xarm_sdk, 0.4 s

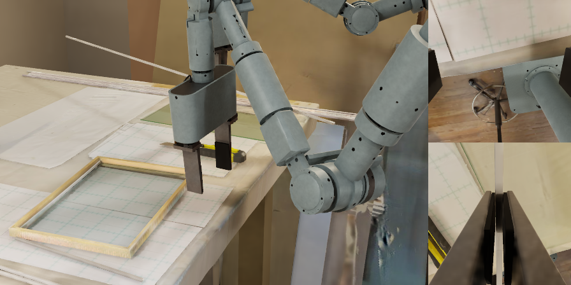R 599 -129 117, 1 -1 -100, -43 -90 0, 5. L 461 254 79, -4 -5 -100, -15 -99 6, 88. Camera 56 1224 573, 35 -85 -38, -93 -38 0
right.set_servo_cartesian([599.2, -129.5, 117.3, 179.8, -0.4, -25.4])
right.set_gripper_position(46)
left.set_servo_cartesian([461.0, 254.0, 79.2, 176.6, 1.8, -8.9])
left.set_gripper_position(848)

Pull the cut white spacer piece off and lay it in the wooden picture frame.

right.set_servo_cartesian([599.2, -129.4, 117.2, 179.8, -0.4, -25.4])
right.set_gripper_position(0)
left.set_servo_cartesian([401.1, 76.6, 118.7, 176.8, 1.6, -20.2])
